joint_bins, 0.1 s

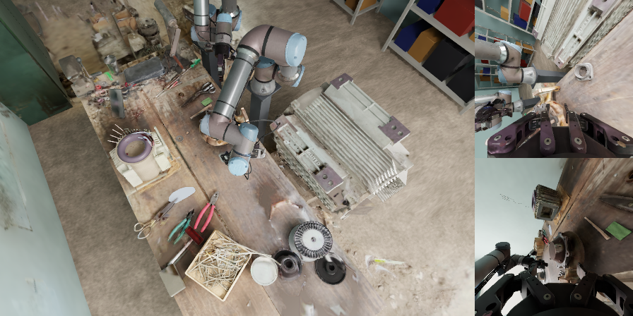R joints 134 -84 147 -216 -90 -90, 271 198 218, 64 63 -44, -31 -31 -90, 87. L joints 114 -58 79 -64 -105 78, 400 496 141, -55 -53 -64, 47 44 -77, 33. Camera 883 993 1314, -31 -33 -89, -74 67 1

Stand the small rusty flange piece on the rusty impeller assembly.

128 128 128 128 128 128 255 128 122 136 117 131 127 114
